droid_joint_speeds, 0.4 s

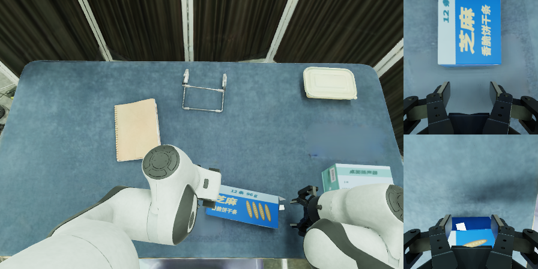R joints 40 -19 -59 -171 -10 158 44, 314 -275 78, 2 21 -98, -99 11 0, 52. L joints -12 5 -20 -152 -28 159 48, 363 8 78, -4 -21 -98, -99 17 0, 52. Camera 255 14 849, 36 -2 -93, 1 -100 2

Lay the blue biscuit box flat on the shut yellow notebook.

[0.94, 0.25, -0.74, 0.02, 0.55, 0.27, -0.37, 0.39, -0.01, 0.23, -0.03, 0.04, -0.01, 0.19, 0.01, 0.38]
